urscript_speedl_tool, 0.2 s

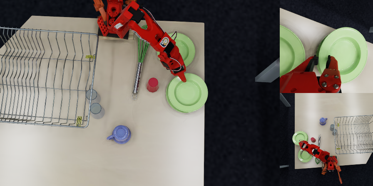R 146 1220 322, 36 90 -24, 23 -34 -91, 16. Camera 1262, 1 98 22, 100 -1 0

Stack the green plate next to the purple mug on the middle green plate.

speedl(in_tool([-0.012, -0.017, 0.020, 0.02, -0.01, -0.07]), a=5)
rq_move(255)
